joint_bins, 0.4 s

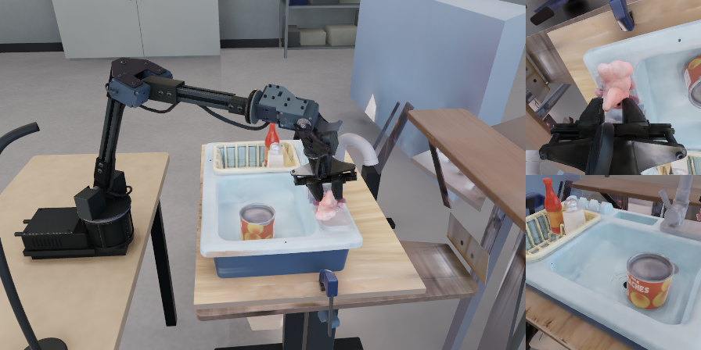R joints -24 21 -19 19 76 -101, 405 -123 157, 31 21 -93, -92 29 -24, 19. Camera 256 -690 530, 6 86 -51, 100 -7 0

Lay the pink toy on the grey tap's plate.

128 140 113 129 136 118 0
